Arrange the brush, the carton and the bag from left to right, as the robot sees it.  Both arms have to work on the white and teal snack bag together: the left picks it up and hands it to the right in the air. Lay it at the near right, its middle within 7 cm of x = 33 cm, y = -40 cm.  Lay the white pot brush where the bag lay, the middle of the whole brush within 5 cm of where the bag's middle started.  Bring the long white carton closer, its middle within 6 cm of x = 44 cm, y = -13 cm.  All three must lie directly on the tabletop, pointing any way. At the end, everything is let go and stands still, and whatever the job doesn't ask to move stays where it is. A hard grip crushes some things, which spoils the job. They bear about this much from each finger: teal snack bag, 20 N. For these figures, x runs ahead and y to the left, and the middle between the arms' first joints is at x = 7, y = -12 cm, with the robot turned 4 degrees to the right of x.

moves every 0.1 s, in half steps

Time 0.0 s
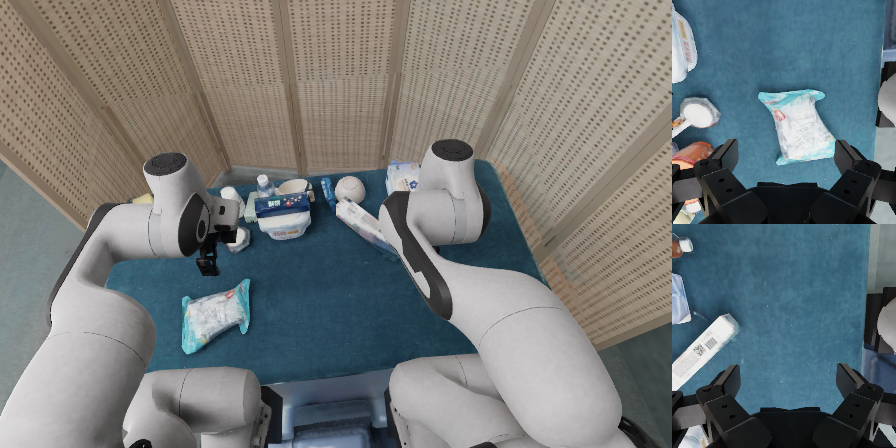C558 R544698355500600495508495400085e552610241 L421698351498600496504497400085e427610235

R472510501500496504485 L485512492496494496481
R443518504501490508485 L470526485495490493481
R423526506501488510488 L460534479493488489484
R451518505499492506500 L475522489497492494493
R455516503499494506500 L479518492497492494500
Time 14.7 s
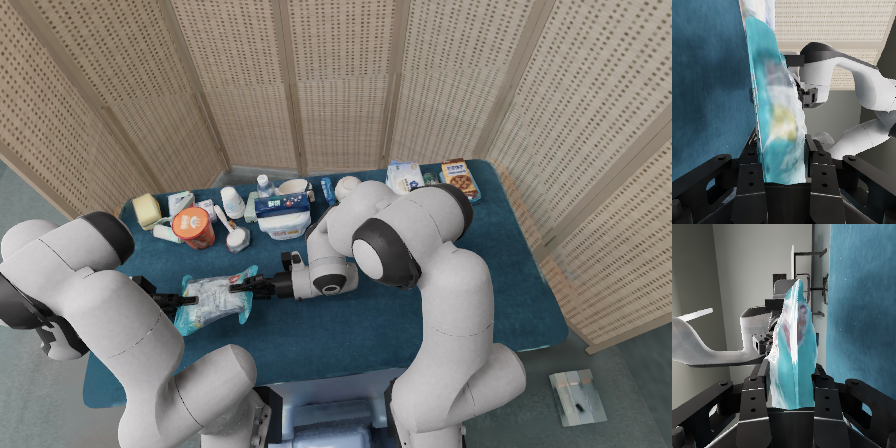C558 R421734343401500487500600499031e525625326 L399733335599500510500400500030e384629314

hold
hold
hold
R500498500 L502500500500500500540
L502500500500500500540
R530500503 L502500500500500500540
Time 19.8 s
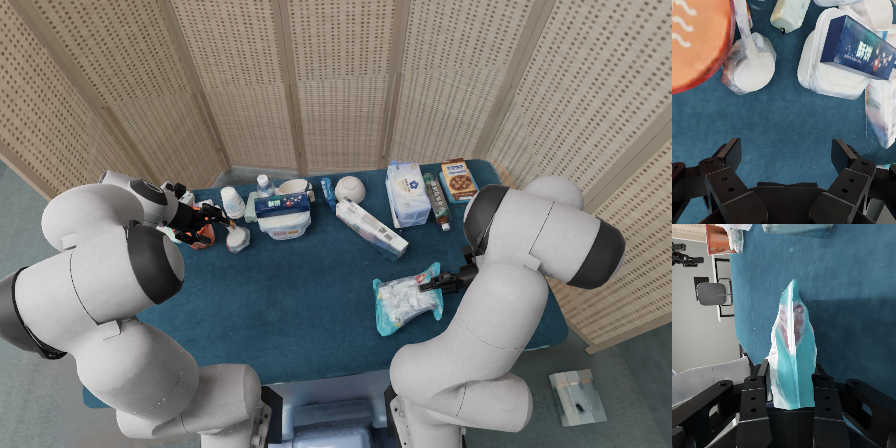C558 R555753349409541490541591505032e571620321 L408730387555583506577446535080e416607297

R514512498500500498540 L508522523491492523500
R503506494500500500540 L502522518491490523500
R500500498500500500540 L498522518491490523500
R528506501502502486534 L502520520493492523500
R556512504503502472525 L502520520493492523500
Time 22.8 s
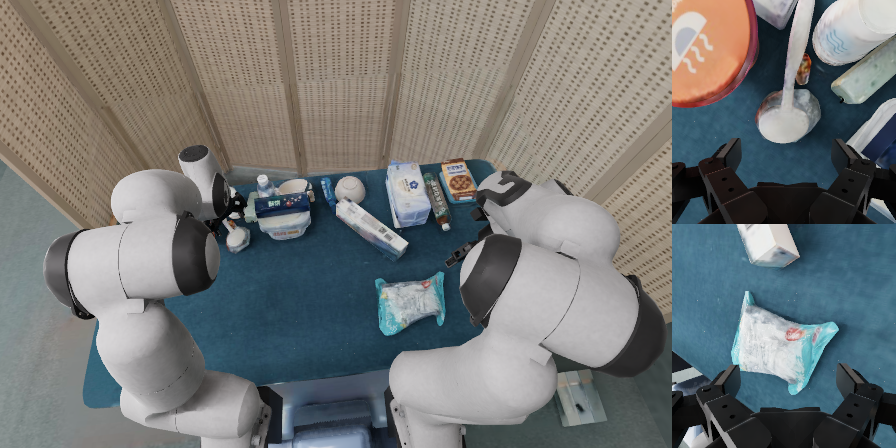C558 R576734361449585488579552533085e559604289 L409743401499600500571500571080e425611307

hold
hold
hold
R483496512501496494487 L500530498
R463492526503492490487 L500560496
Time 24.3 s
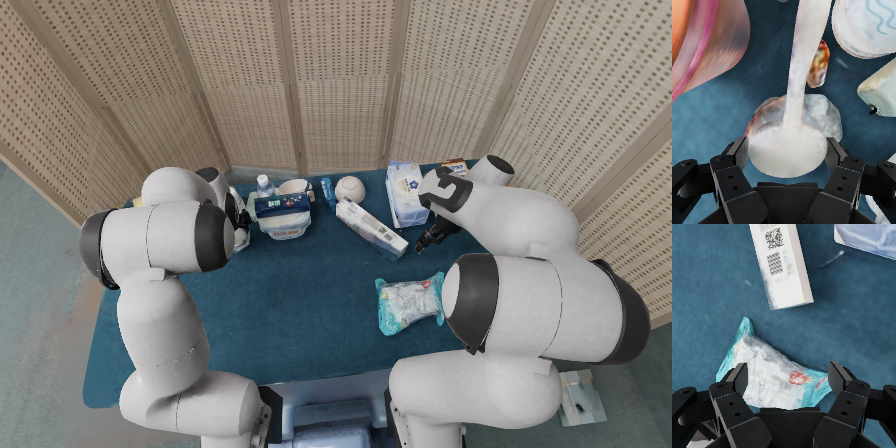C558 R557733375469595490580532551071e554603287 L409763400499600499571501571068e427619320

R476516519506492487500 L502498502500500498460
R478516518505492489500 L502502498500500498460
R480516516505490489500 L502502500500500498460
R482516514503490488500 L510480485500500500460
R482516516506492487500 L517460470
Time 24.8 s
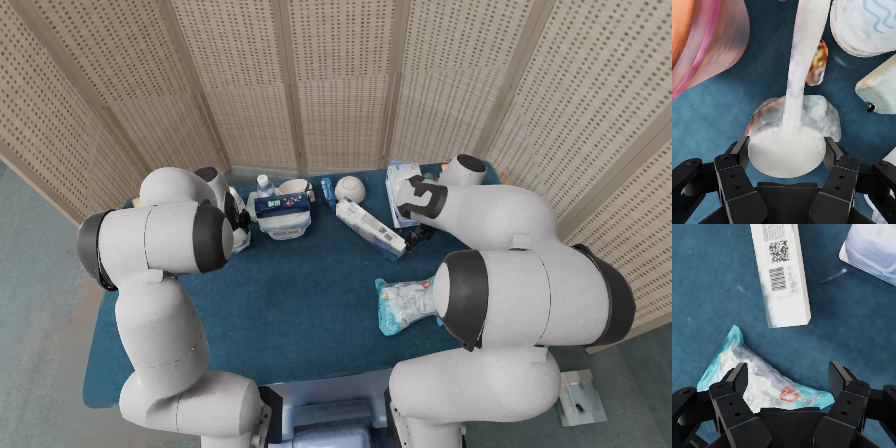C558 R552737379480598492578521559071e552604290 L410763399500600499571501571063e426619319

R484514514505492489500 L527444455
R485510510505494491500 L525444453
R489508507503496492500 L519456460
R491508507503496492500 L518460464
R493508505503496492500 L518462466
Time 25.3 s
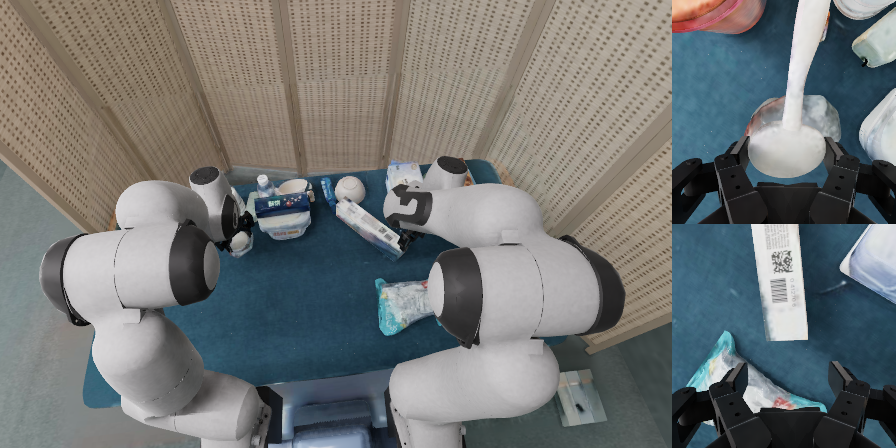C558 R548740382489599495575512565071e550604293 L416749388500600499571501571063e426609302

R493506507503496494500 L518466468
R495504506 L513472475
R496502504500498496500 L508480483
R498502504 L506484487
R491504505503496494500 L503490490
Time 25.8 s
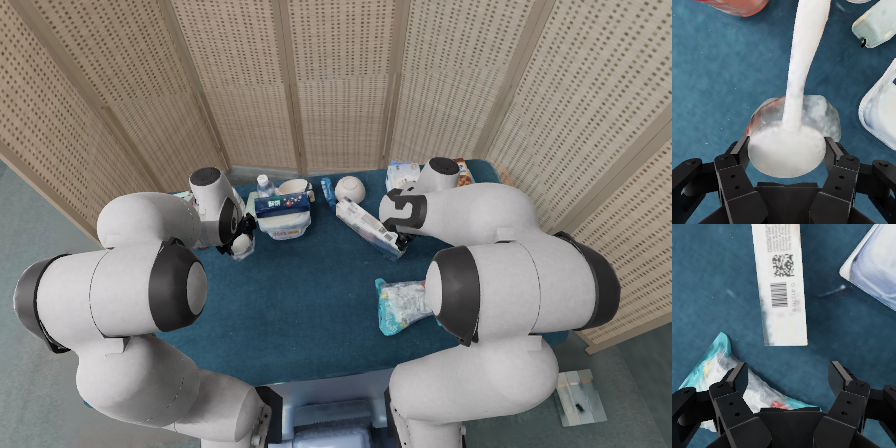C558 R547741383492600496574509567071e550604294 L419743383500600499571501571063e424606294

R489508509503494492500 L500496496
R489510509503494490500
R491508507503494490500
R493506509505494492500
R493506507505494492500
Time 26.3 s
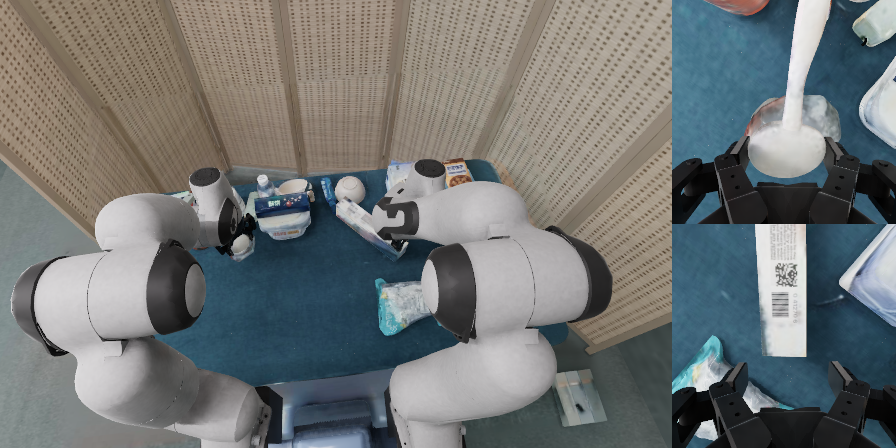C558 R545742385498600499570502571071e549605295 L419743383500600499571501571063e424606293

R494506503503498494500
hold
hold
hold
hold
R493520505 L489502489500516500490
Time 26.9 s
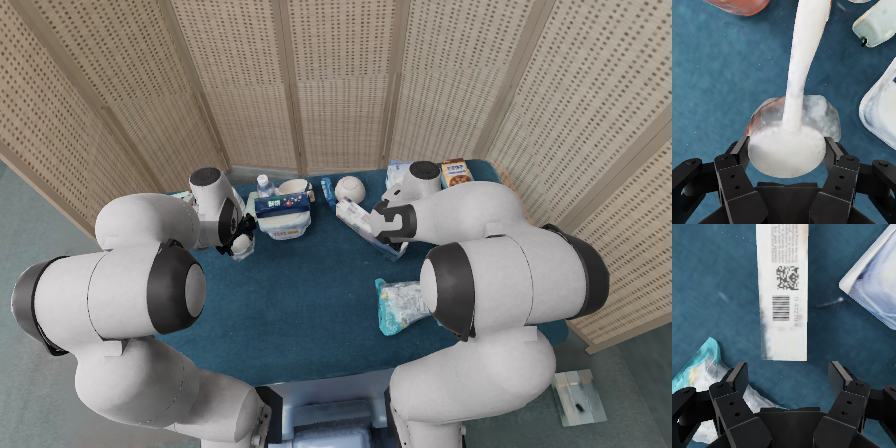C558 R544743385501600500570500572071e548605297 L419743382499600499572501569063e424606293

R485542510500500502500 L481502476500532500490
R480556514 L474502467500538498490
R483552512 L474500467502538498490
R491538507 L475502469502538498490
R496536504 L475502469502540500490
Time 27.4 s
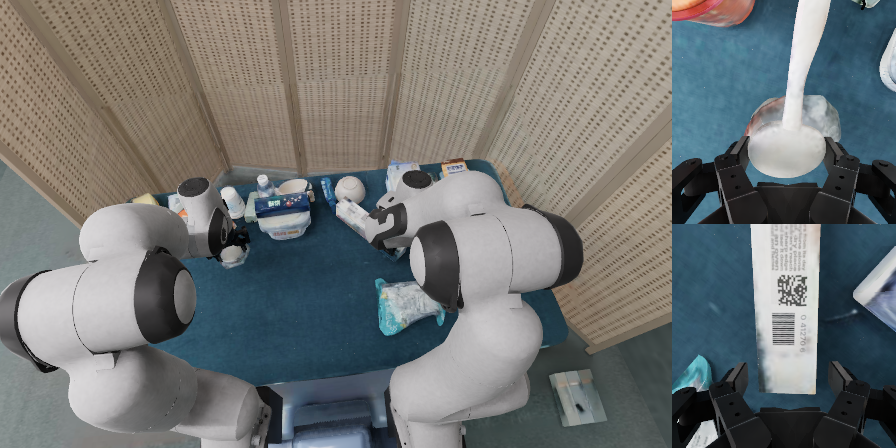C558 R541755387500600500569500572071e547609308 L413744375499600499592501540063e422604288

R498540502 L475502469500538500490
R498542502 L473500469500538500490
R496524502502498500460 L475502469500538498490
R498506504502498500460 L475500469502538498490
R498496502500500500460 L475502469502538498490
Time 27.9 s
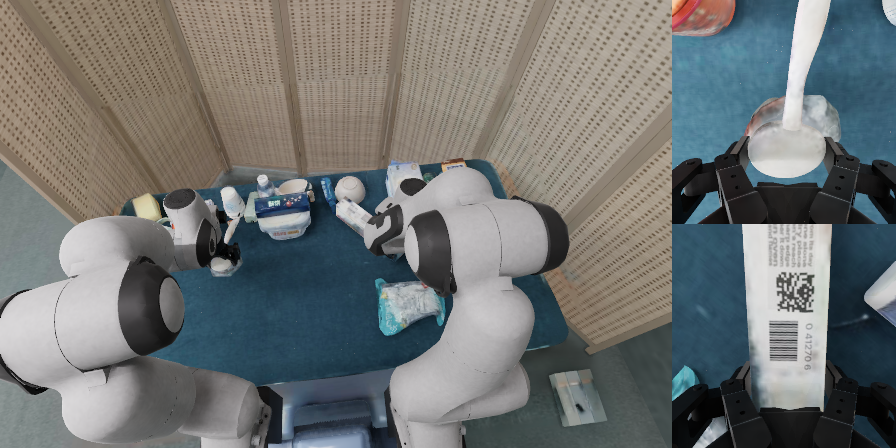C558 R541761387500600501569500572054e546612313 L406745367499600499600501505063e419604283

R500498498498500500460 L475502469502538500490
R500500498500500500460 L475504469502538500490
R500502500500500500460 L475502469502538500490
R500502500500500500460 L475506467500538498490
R500502500500500500460 L473508469500538498490
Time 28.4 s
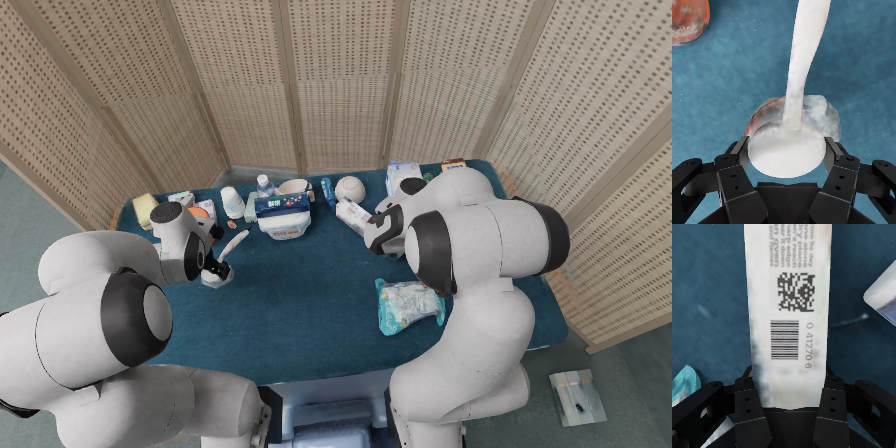C558 R541761387500600500569500572042e546611312 L400746360499600499595500469063e417603278

R501484492500500500460 L475512471502538498490
R500466484 L475514469502538500490
R500448468 L477514467502538500490
R498444460 L475514469502538500490
R496450449 L477512471502538498490
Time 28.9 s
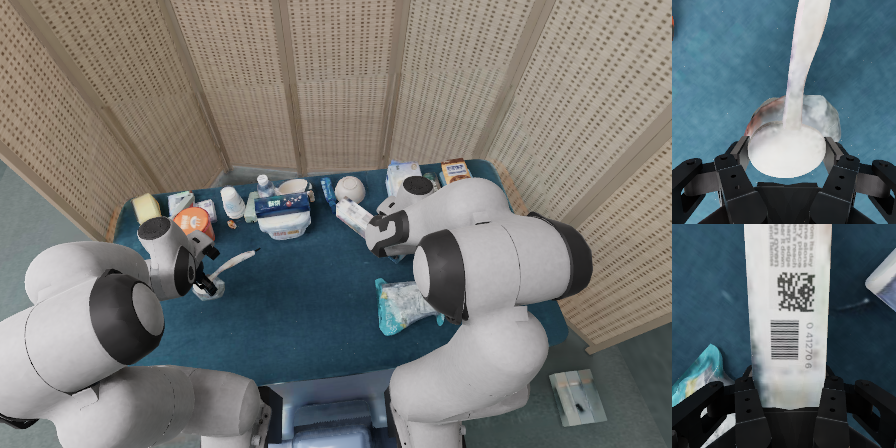C558 R541752381500600500569500572042e547607301 L394750352499600500578500437063e415603277

R494452447 L477514471500536498490
R494464461 L486508482500522498490
R498482484 L484510482502524500490
L481514476502534500490
R499502506 L474518465502538500490
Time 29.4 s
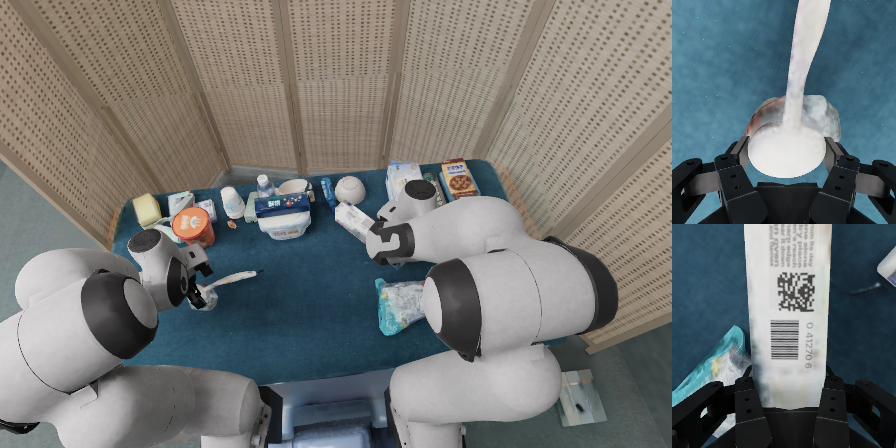C558 R540746374500600500569500572042e548604291 L389753346500600500557500418063e413603277

R499498506 L472516467502538500490
L475516473502536500490
L477518473500536500490
L482522480500528500490
L490524485500520500490
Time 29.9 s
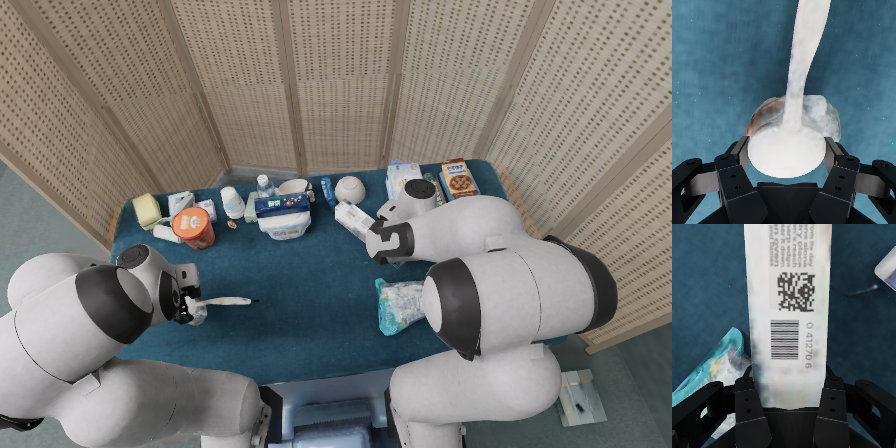C558 R540746375500600500569500572042e548604291 L383758339500600500529500404063e412604279

L497530494502510500490
L500532498
L500520500
L502506500
L500498502500502498522
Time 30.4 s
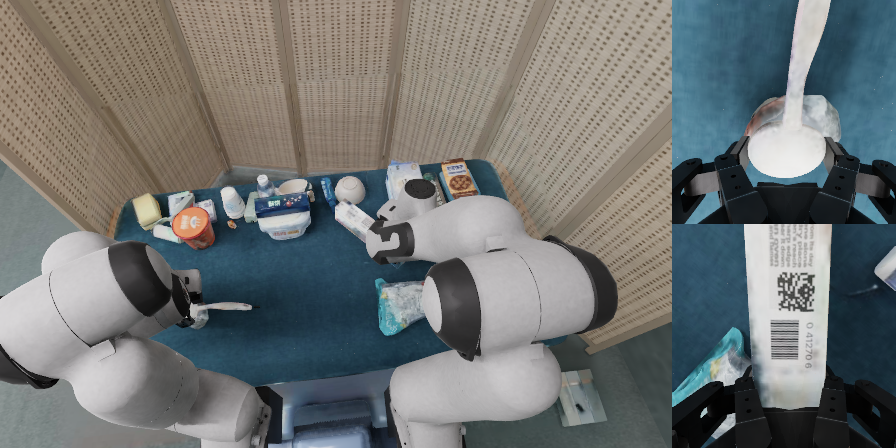C558 R540746375500600500569500572042e548604291 L382763339499600500526500404063e414605289

L500500498500502498522
L500500498500500498522
L502500500500500500516
L502470500500500500508
L500440500
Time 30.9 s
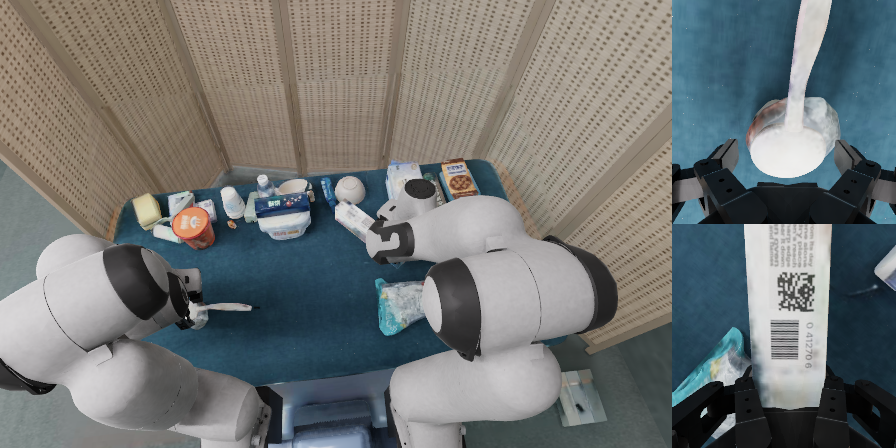C558 R540746375500600500569500572042e548604291 L383762339500600500526500403085e414605288

L496434496e473490366
L491432493
L504446496
L508440503
L498460498
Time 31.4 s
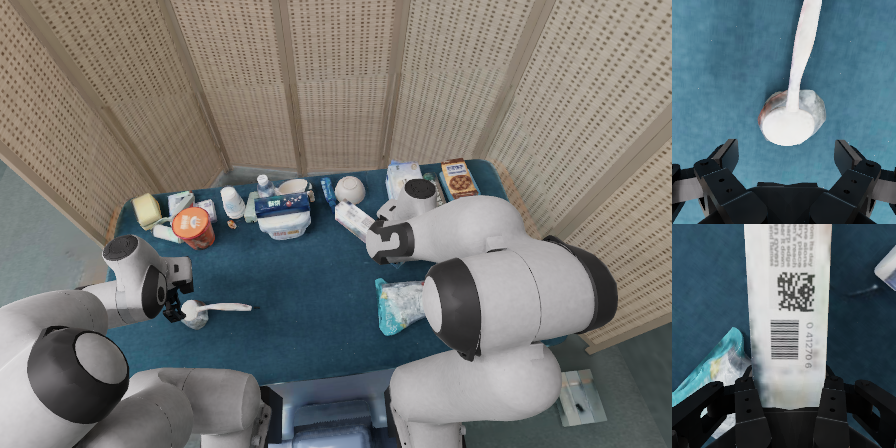C558 R540746375500600500569500572042e548604291 L382744339500600501526501404085e411605257

L497470494
L502476498
L502464500
L500468498
L502480496
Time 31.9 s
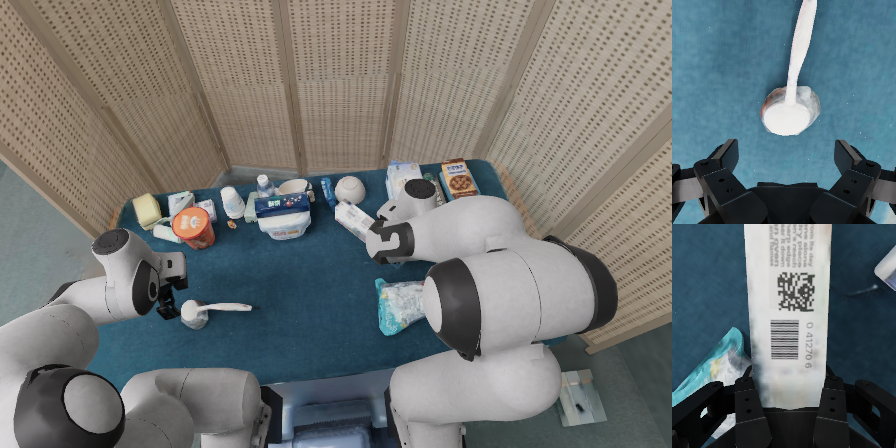C558 R540746375500600500569500572042e548604291 L382737339500600500526500404085e412607247

L502484498
L500484498
L500482498
L500484498
L502484498
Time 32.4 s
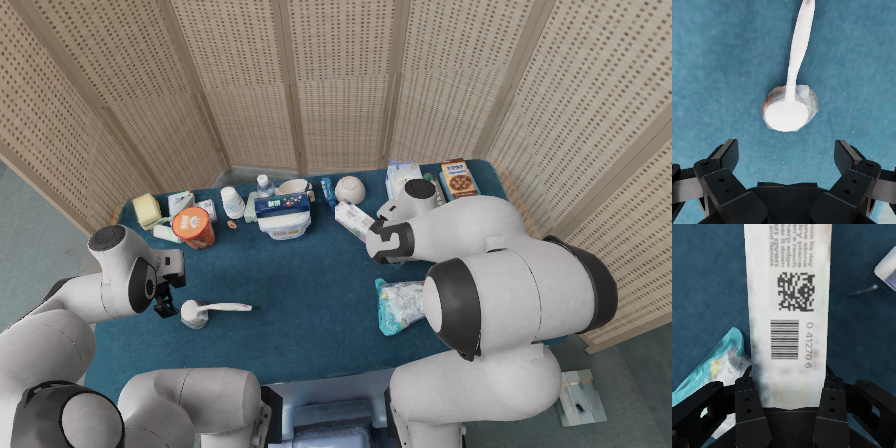C558 R540746375500600500569500572042e548604291 L382734339499600500526500403085e413608243

L502490498e494508483
L502496498e493506489
hold
hold
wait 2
R476500481
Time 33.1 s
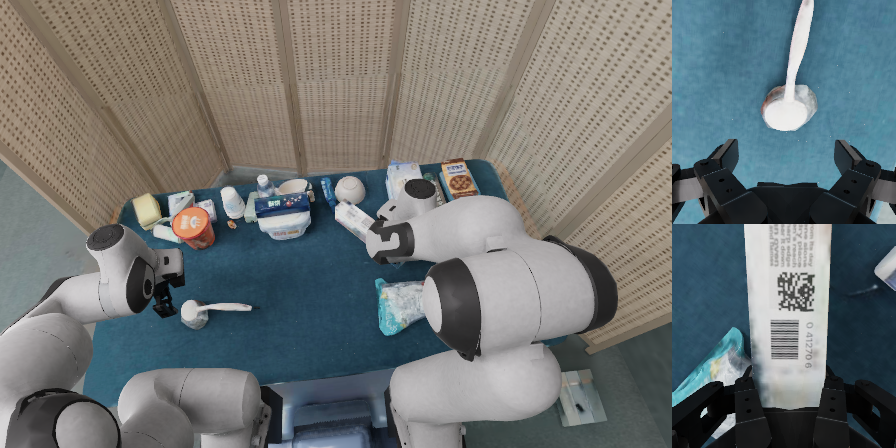C558 R540746375500600500569500572042e548604290 L382733338500600500526500404085e412609241

R452500462
R439500451
R443500453
R448500460
R446500460
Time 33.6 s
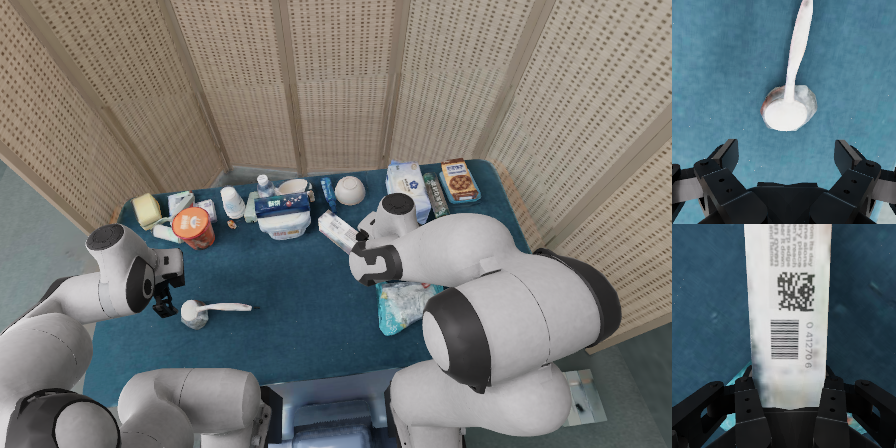C558 R527746364501600500569500573042e547603284 L382733338500600500526500403085e412609241

R442504457
R447508456
R448510458
R448514460
R446518460
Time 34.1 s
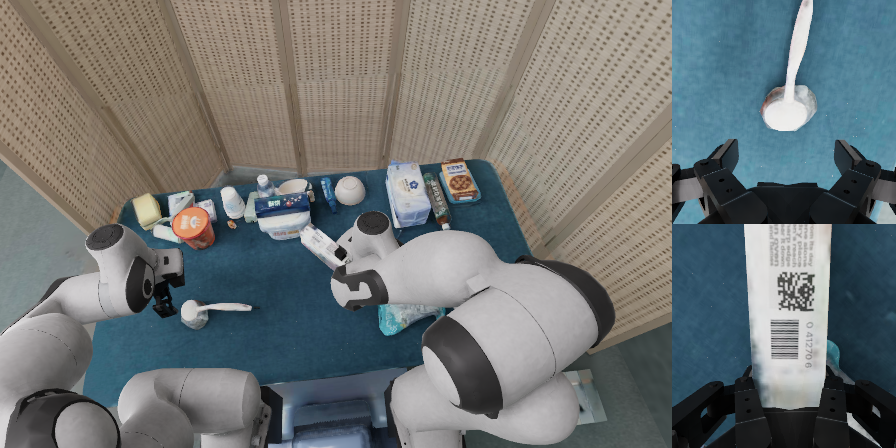C558 R513748354501600500569500573042e545603279 L382733338500600500526500403085e412609241

R450522462
R454532465
R455538469
R465540474
R476536483
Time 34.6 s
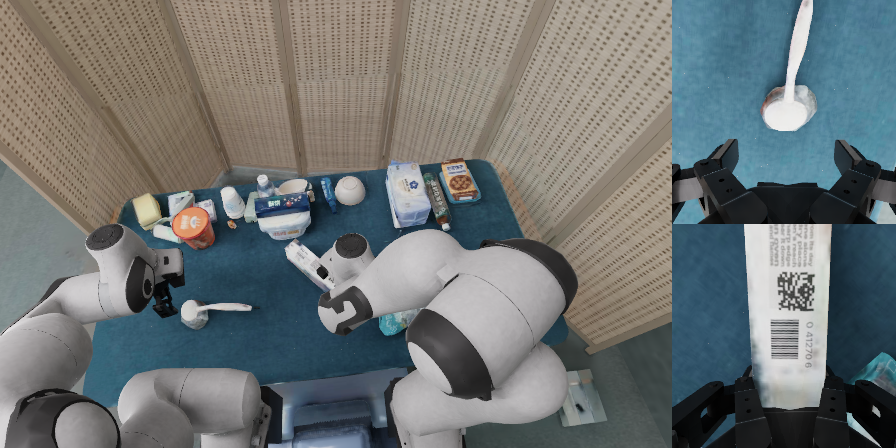C558 R501756344500600500569500573042e540604286 L382733338500600500526500403085e412609241

R492532497
R498532502
R500520502
R500506502
R500500500500500500533
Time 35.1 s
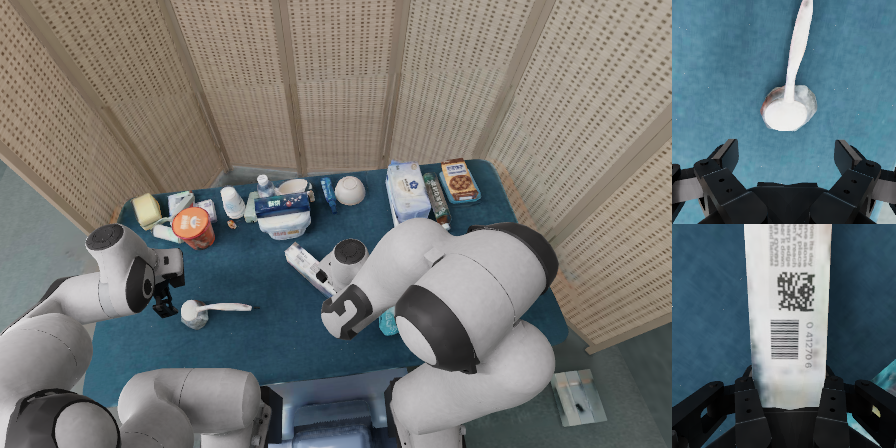C558 R500761344500600500569500572042e537605293 L382733338500600500526500403085e412609241

R500502500500500500533
R500502500500500500533
R500502500500500500526
R500466500500500500517
R500428500500500500508
